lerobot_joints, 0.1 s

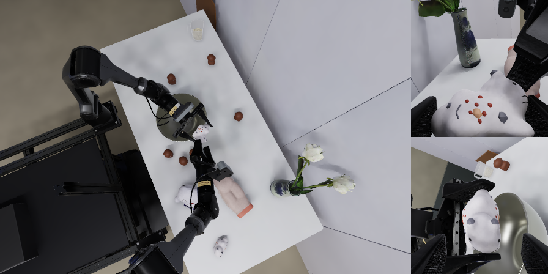R joints 17 103 -43 -64 -58 95, 332 -26 191, 34 92 -22, 30 -32 -90, 64. L joints -20 108 -46 56 -57 -17, 353 23 180, 43 -87 -23, -90 -40 -18, 74. Camera 279 -163 953, 10 21 -97, 91 -41 0
{"right_j1.pos": 16.8, "right_j2.pos": 103.2, "right_j3.pos": -43.4, "right_j4.pos": -63.8, "right_j5.pos": -57.6, "right_j6.pos": 94.8, "right_grip.pos": 64, "left_j1.pos": -19.6, "left_j2.pos": 107.8, "left_j3.pos": -46.2, "left_j4.pos": 56.3, "left_j5.pos": -56.8, "left_j6.pos": -16.8, "left_grip.pos": 74}

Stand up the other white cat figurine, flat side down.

{"right_j1.pos": 20.5, "right_j2.pos": 105.7, "right_j3.pos": -46.2, "right_j4.pos": -59.8, "right_j5.pos": -55.4, "right_j6.pos": 93.0, "right_grip.pos": 63, "left_j1.pos": -19.6, "left_j2.pos": 107.8, "left_j3.pos": -46.2, "left_j4.pos": 56.3, "left_j5.pos": -56.8, "left_j6.pos": -16.8, "left_grip.pos": 34}
